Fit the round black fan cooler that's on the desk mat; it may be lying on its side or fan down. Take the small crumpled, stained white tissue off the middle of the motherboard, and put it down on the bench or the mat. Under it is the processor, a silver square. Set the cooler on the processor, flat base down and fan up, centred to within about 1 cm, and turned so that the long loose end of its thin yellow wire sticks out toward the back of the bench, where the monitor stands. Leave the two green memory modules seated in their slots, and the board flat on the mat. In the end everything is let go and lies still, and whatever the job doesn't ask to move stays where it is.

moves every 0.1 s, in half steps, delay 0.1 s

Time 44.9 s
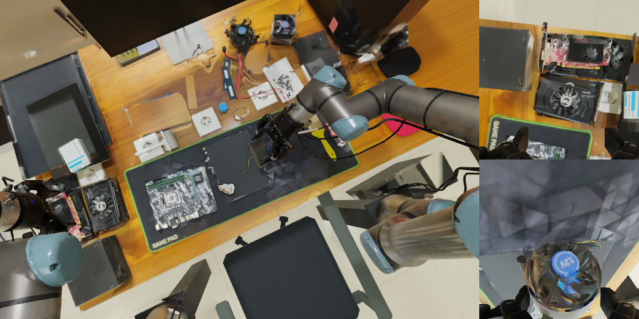C580 R515709288444568453541474413081 L388671246500600500450500587088

R471452483520484492490
R444446466538470488490
R417450452556456482490
R399456441569444479490
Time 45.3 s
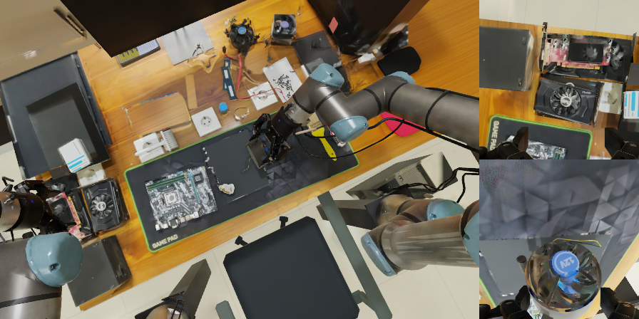C580 R512704286448573455546479414081 L388671246500600500450500587088

R386464434577438479490
R380470433581436478490
R376476432581434478490
R374484431582434476490
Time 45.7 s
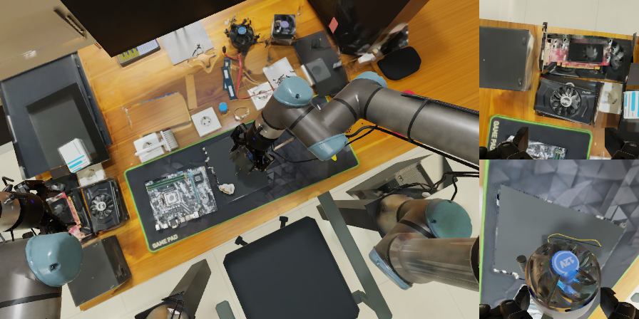C580 R500700279466589469565499424081 L388671246500600500450500587088

R372488431584434477490
R373492429584434477490
R371496429584432477490
R371498429584432477490
